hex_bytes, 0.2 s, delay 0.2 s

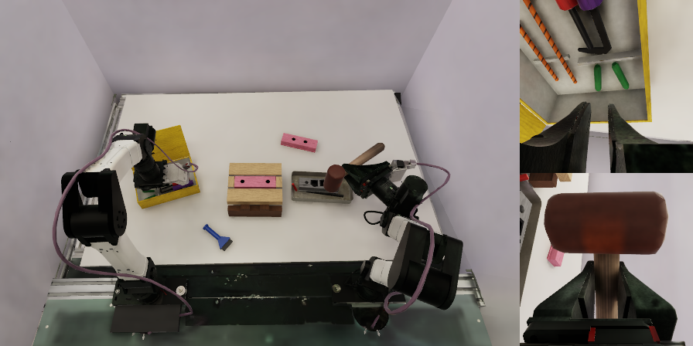R 252 776 482, -55 10 83, -5 -100 9, 25. L -366 884 492, -2 100 9, 7 9 -99, 19. Camera 944, 0 85 52, 100 0 0

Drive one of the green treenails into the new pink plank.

800800800800800800FE6800812875800800800CC5
